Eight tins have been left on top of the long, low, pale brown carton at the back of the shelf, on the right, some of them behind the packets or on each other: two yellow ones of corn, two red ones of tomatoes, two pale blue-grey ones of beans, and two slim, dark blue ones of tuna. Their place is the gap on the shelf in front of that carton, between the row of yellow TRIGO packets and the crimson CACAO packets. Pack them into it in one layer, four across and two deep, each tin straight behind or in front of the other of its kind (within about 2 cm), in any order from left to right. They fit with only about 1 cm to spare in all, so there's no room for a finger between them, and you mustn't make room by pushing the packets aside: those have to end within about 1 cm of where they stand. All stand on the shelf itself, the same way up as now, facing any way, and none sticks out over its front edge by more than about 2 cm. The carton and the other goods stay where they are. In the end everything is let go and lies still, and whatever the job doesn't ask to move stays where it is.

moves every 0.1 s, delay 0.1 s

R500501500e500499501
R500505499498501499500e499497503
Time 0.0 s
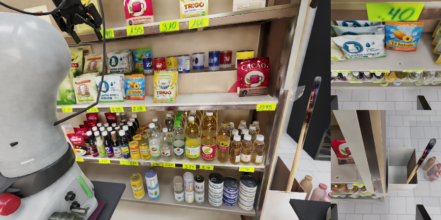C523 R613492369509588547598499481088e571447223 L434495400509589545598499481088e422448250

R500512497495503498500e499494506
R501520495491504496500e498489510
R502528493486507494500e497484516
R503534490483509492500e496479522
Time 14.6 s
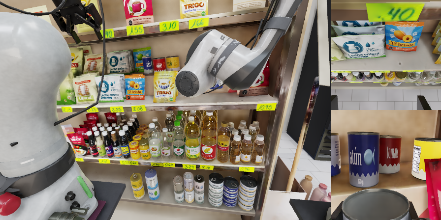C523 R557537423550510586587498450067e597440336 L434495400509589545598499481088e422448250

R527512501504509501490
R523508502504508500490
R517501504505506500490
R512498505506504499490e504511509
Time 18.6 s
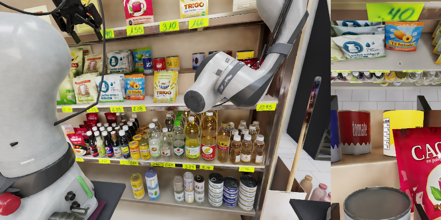C523 R570548423558507581581501442084e604453346 L434495400509589545598499481088e422448250

R483509474
R479514468e491525520
R479520469e492535526
R482526471
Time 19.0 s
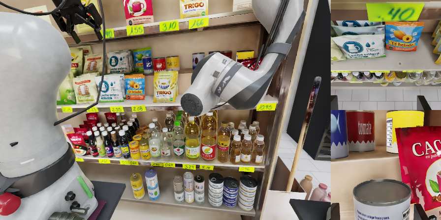C523 R565549418556507582582501443084e602454347 L434495400509589545598499481088e422448250

R490525479
R497519486499503500500
R501512492500503499500e504525513
R505507500501503499460e509521510
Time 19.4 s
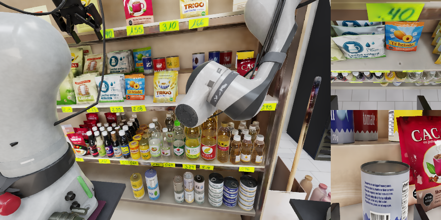C523 R561554412556508582583500444084e600460352 L434495400509589545598499481088e422448250

R506506505501502499460
R509506511500502499460
R511506513500501499467
R511506514500501499477e521518504
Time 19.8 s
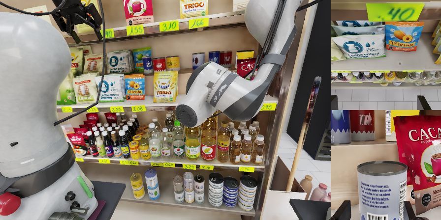C523 R562554413558507581582501442058e602461352 L434495400509589545598499481088e422448250

R508507512499500499486e520520504
R507509510
R506509509
R505509508
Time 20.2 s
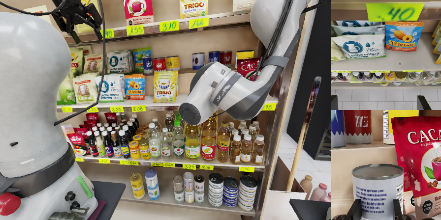C523 R566553416558506581581502442040e605462352 L434495400509589545598499481088e422448250

R505508509
R505508509e515516503
R503507508e514516504
R502508506
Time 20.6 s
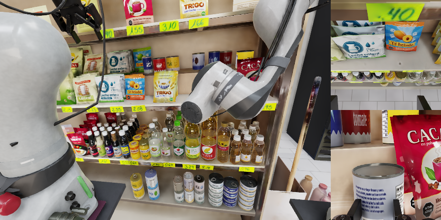C523 R567553418558506581581502442040e607463352 L434495400509589545598499481088e422448250

R501508503
R499508502
R499508502
R499507502
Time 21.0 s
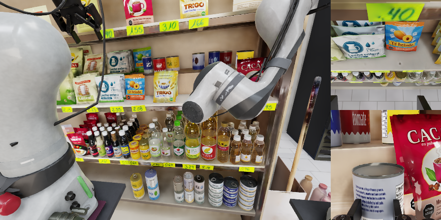C523 R568554419558507581581502442040e609464351 L434495400509589545598499481088e422448250

R499507502
R500506501
R501503500
hold
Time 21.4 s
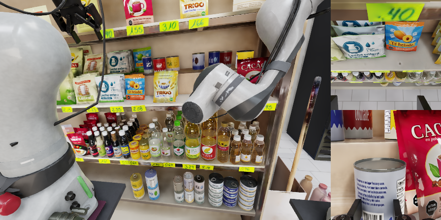C523 R567556419558508581582500442040e610466352 L434495400509589545598499481088e422448250

R501498499
R500497499
R500497500
R499497500
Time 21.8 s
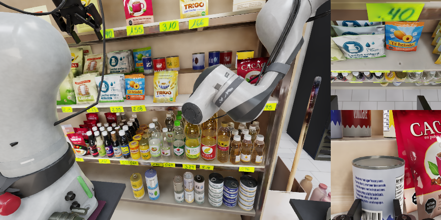C523 R568556419558508581581500442040e611467353 L434495400509589545598499481088e422448250

R499498500
R499498500
R499498500
R499498500
R499498500
R499498500
R499498500
R500498500
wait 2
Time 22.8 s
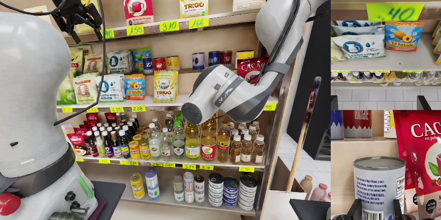C523 R567556419558507581581500442040e610467353 L434495400509589545598499481088e422448250

hold
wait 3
R499501496500500499500
R497500493501501499500
R495500490502501498500
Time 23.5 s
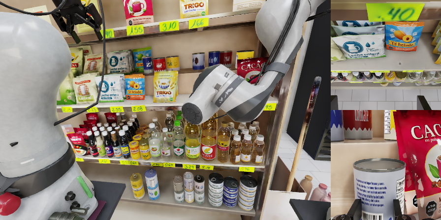C523 R567555419558507581581500442040e610467353 L434495400509589545598499481088e422448250

R493500487503501498500
R486499481504502498500e488520513
R481499475504503499500e484527517
R471497474503503500540
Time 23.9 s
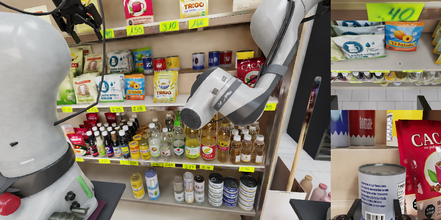C523 R565553417557501582582498443040e606468355 L434495400509589545598499481088e422448250

R463496476501503502540
R460494478499504503540
R459490487496504504537
R459488494494503505528
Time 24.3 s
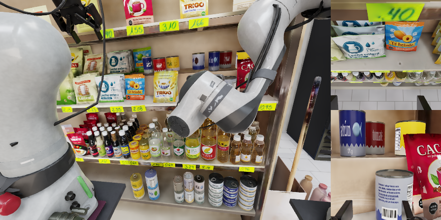C523 R553549410556497583583500444064e599472358 L434495400509589545598499481088e422448250

R459486500492503505519
R474492501492504504510
R474493504491503504500
R471494506490503505500
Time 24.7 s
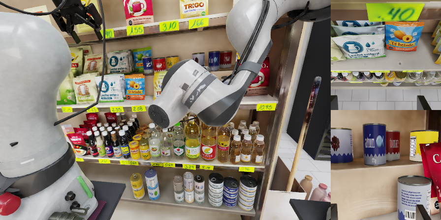C523 R541543410554500584584501446088e594472359 L434495400509589545598499481088e422448250

R464493508489502506500
R472497507490502505500
R469497508491502504500
R467497510491502503500
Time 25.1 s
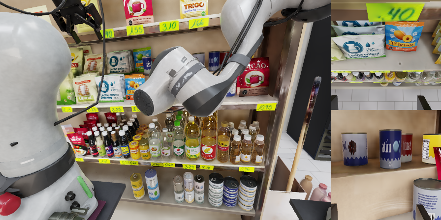C523 R532538411553506585585502447088e592472359 L434495400509589545598499481088e422448250

R462495512490501503500
R471498510491502503500
R469497511492502503500
R467498512493502502500
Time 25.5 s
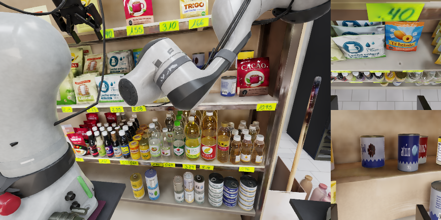C523 R521534413550509586586501449088e587471359 L434495400509589545598499481088e422448250

R462497514492502502500
R471500512493503502500
R469499514494503502500
R468500516494503501500
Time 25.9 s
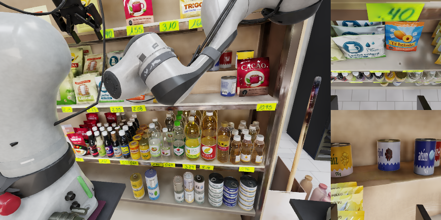C523 R511530416549510587587502451088e581471360 L434495400509589545598499481088e422448250

R463499518494502501500
R472502516494502500500
R471502519496502500500
R470502523497502499500
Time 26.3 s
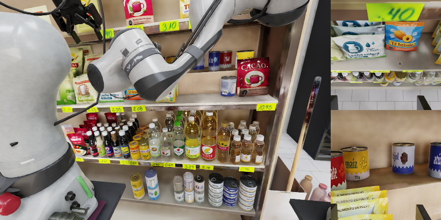C523 R500527418548511587587502451088e573472359 L434495400509589545598499481088e422448250

R465501528497502499500
R474503525497502499500
R475503528498503498500
R478504530498503498500
